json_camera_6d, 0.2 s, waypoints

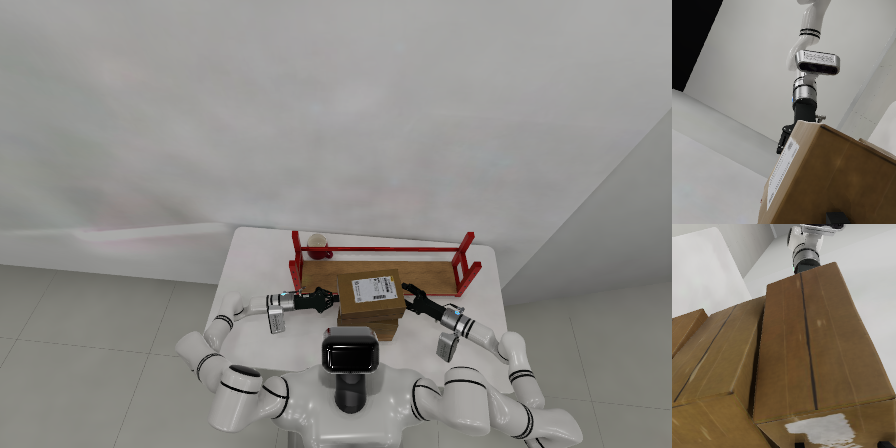R 218 224 1134, -76 -36 54, -5 -80 -59, 62. L 4 237 1132, 100 -8 6, 4 88 47, 0. Camera 1331, -1 -55 -83
{"right": {"position": [0.218, 0.224, 1.134], "rotation": [-0.649, 0.476, -0.593, -0.048, -0.804, -0.593], "gripper": 0.062}, "left": {"position": [0.004, 0.237, 1.132], "rotation": [0.090, 0.467, -0.880, 0.041, 0.881, 0.471], "gripper": 0.000}}

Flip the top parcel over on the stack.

{"right": {"position": [0.209, 0.216, 1.107], "rotation": [-0.619, 0.458, -0.638, -0.050, -0.834, -0.550], "gripper": 0.062}, "left": {"position": [0.007, 0.226, 1.108], "rotation": [0.052, 0.411, -0.910, 0.055, 0.909, 0.414], "gripper": 0.000}}
